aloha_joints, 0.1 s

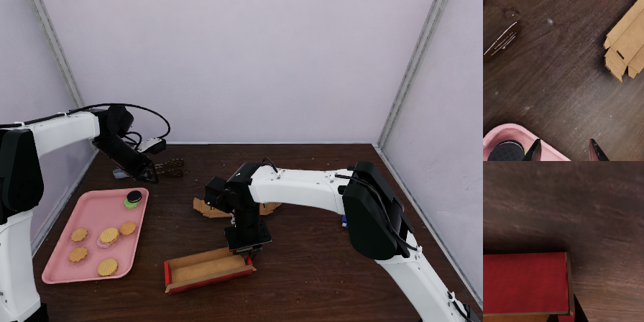R joints 59 136 115 -74 -6 43, 215 -19 32, -14 -2 -99, 25 -97 -1, 8. L joints -8 118 99 -58 25 29, 428 264 107, 12 -45 -89, -67 -70 26, 40. Camera -161 -2 665, 77 0 -64, 0 -100 0
[-0.143, 2.065, 1.720, -1.012, 0.444, 0.512, 0.43, 1.022, 2.365, 1.999, -1.285, -0.105, 0.758, 0.09]

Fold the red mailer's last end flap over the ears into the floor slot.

[-0.042, 2.156, 1.831, -1.029, 0.522, 0.718, 0.60, 1.022, 2.365, 1.999, -1.285, -0.105, 0.758, 0.00]
